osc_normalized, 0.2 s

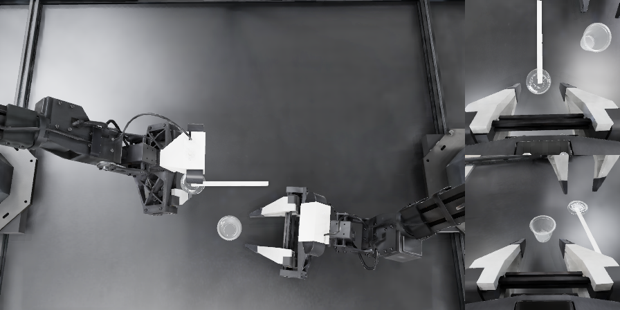R -90 -46 35, 11 93 -36, 99 -12 0, 49. L 4 83 48, 0 -44 -90, -100 -1 0, 59. Camera -173 -12 789, 29 1 -96, 0 -100 -1

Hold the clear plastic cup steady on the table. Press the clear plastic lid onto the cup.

[0.000, 0.000, 0.000, 0.000, 0.000, 0.000, -0.50, 0.003, -0.004, -0.007, 0.000, 0.000, 0.000, -0.82]
